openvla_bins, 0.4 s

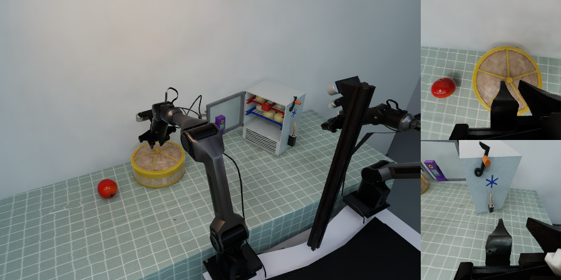R 472 -67 1182, -38 9 92, 84 -37 39, 52. L -216 12 1173, -27 50 82, 85 -28 45, 34. Camera 841, 0 -82 -58

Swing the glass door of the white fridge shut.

138 98 135 159 138 144 113 110 121 116 142 103 152 103
